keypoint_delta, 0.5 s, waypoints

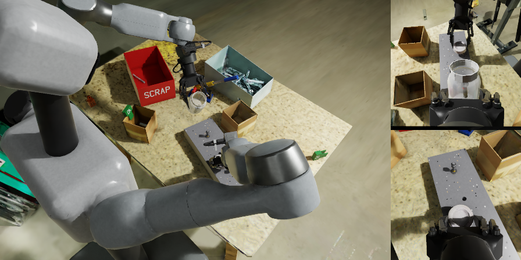R 102 960 587, -10 88 46, 98 0 21, 62. L 7 843 785, 22 86 -47, -93 3 -38, 69. Camera 1045, 0 79 61, 100 0 0

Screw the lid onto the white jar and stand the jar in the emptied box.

R471365546502448562418441562 L500500500538499516463501485
